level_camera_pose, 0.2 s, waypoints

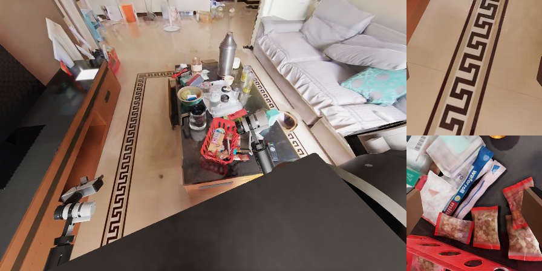R 281 690 433, 44 85 27, -11 35 -93, 56. L -643 831 261, -29 69 66, 92 -1 40, 74. Base. Head -23 54. Camera 864, 1 82 57, 100 -1 0
R570673358544585527489535407056 L339708315471569566592499540074 B500500500 E500500

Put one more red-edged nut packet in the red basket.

R573678357527594520499521402055 L339708315471569567592499540074
